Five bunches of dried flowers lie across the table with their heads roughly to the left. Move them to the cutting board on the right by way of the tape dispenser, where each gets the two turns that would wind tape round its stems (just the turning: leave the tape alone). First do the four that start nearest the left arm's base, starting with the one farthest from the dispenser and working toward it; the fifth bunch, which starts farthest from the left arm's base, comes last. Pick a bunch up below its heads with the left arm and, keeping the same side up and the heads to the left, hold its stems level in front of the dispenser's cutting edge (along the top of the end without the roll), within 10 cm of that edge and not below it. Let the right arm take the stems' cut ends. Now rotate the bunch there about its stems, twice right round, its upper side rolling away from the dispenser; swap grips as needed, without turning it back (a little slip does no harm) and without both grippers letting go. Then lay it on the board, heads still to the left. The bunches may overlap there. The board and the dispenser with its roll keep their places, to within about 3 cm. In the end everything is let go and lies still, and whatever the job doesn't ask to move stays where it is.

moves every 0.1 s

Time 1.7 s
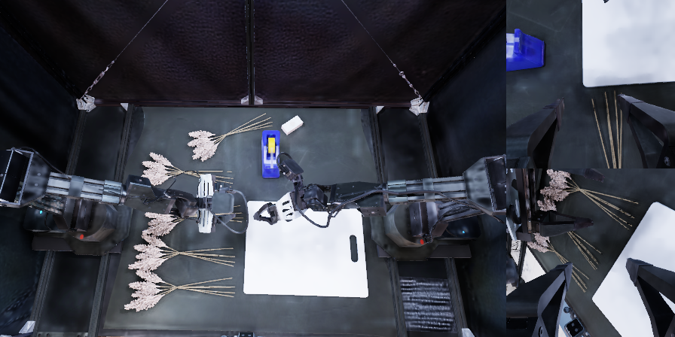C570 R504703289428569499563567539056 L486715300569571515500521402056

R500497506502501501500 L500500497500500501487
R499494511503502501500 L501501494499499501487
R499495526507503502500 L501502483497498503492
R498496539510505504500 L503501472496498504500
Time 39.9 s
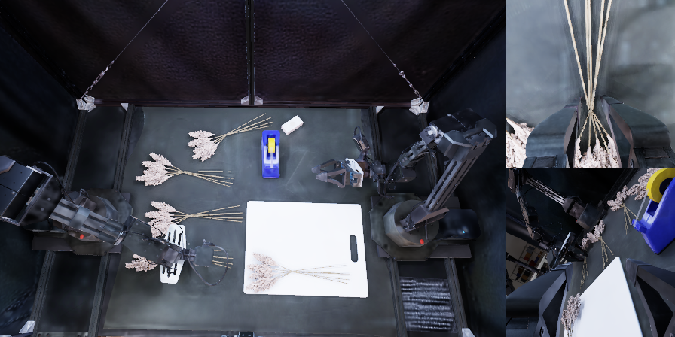C570 R543709320400501502502581559054 L445737267505600504491505401020

L522445519
L538441532498498499490
L548446542497497499490
L557457552495495498490
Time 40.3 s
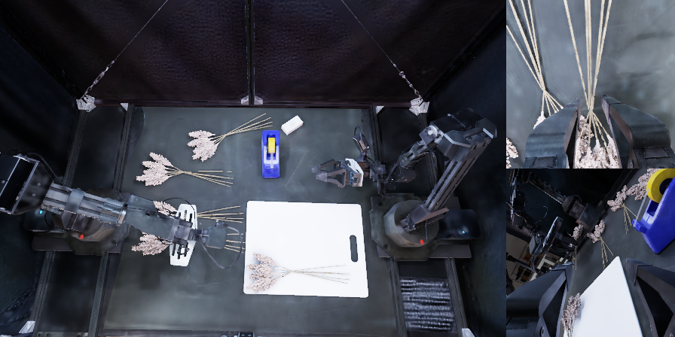C570 R543709320400501502502581559054 L455721276505600504491504401020

L560466555494495499490
L563475557493495499490
L563481558493495499490
L563485559493495498490
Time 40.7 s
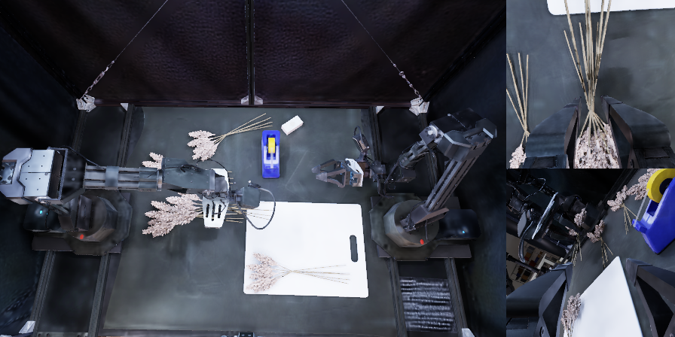C570 R543709320400501502502581559054 L477713299503600496495497400019

L563488559493495498490
L555489552494496497490
L547491545495497498490
L535490532496497497490
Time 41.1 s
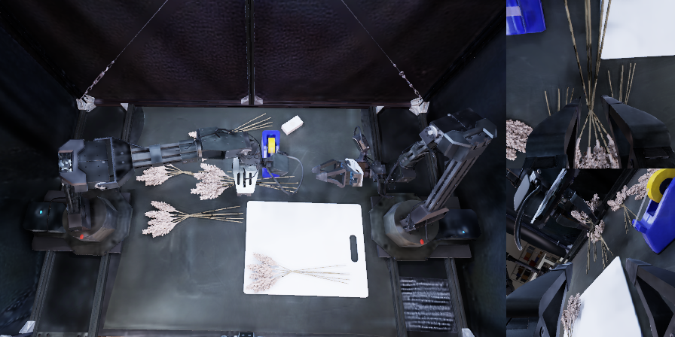C570 R543709320400501502502581559054 L493713315503600490499490400019

L526490523497498497490
L516489512498499497490
L509488507500500497490
L505488504500500497490
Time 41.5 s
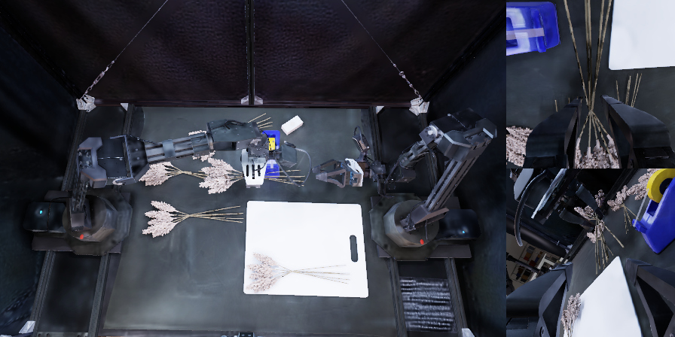C570 R543709320400501502502581559054 L498713319502599488501488401019

L504488504500500496490
L505488504500500496490
L505489504500499496490
L503489503500499497490
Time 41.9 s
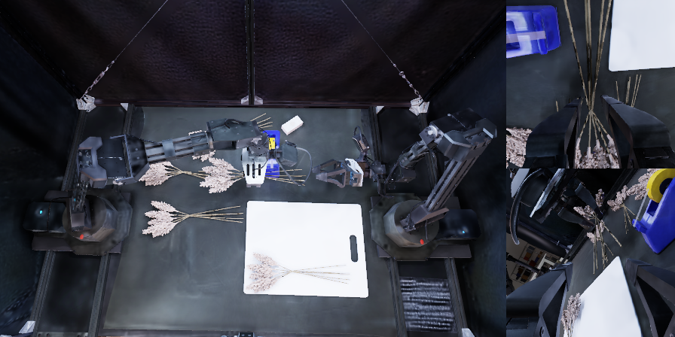C570 R543709320400501502502581559054 L499712320503599488500488401019

L502491503
L501492502
L501494501
L500496500
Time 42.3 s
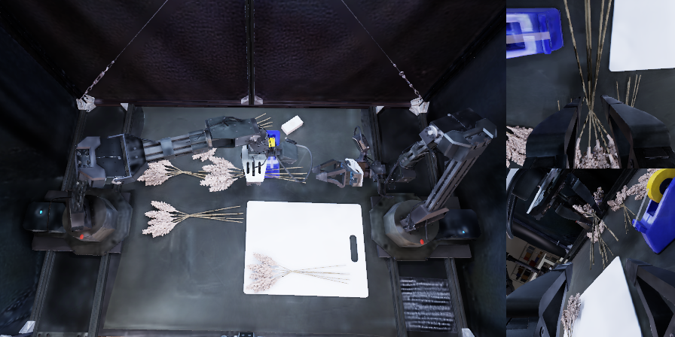C570 R543709320400501502502581559054 L499711321505599488501488401019

L500498500
hold
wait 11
R485502500478500503500
R469504499456499505500
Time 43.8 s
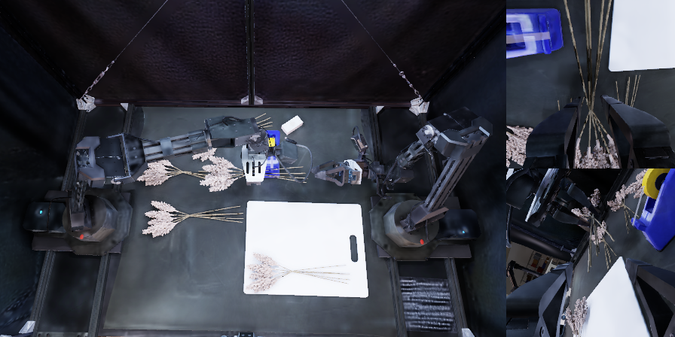C570 R541710321400500503501590543054 L499710320505599488501488401019

R459502497449498505491
R459499499453498503491
R472498503472500502485
R484499504489500501489
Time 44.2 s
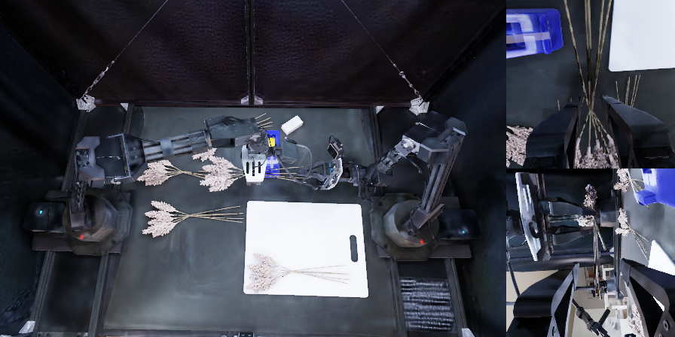C570 R529711319400498501498600493039 L499710320505599488501488401019

R493498506498501501486
R497498504500500501491
R498498503
R498497503
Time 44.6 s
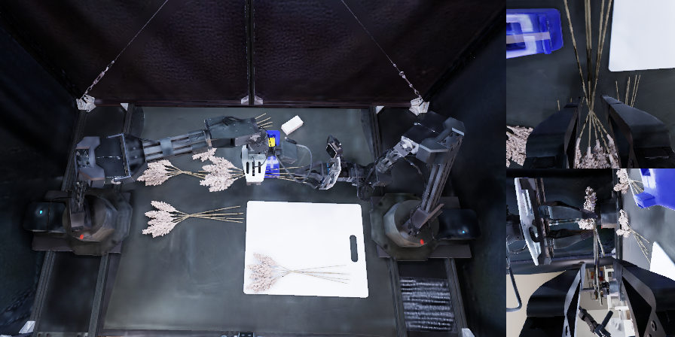C570 R528711320400498501498600492028 L499710320505599488501488401019

R497497503501500501472
R498498502501501501472
R499498501501500501485
hold
